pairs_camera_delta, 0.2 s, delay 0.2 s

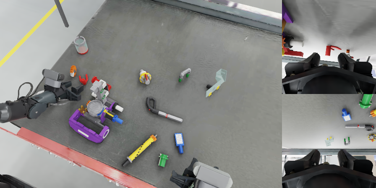R 175 204 552, 31 -39 87, -92 -33 19, 37. L -277 -32 836, 39 -35 85, -91 -28 30, 40. Camera 760, 0 -49 -87

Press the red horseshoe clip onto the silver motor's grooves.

R: position x=+0 y=+0 z=+0 grip=-1 | L: position x=+7 y=-8 z=+7 rotation rx=+6.7 ry=-0.6 rz=+4.5 grip=+1
